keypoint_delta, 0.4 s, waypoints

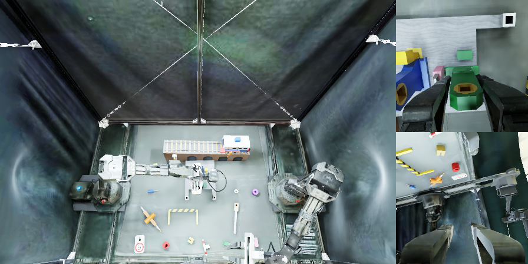R 112 995 -44, -89 46 4, -15 -20 -97, 23. L 12 1168 272, 25 97 1, 1 0 -100, 30. Camera 1228, 0 90 44, 100 0 0

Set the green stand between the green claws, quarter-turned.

R500500500501501504499499496 L500511499499500511499500485
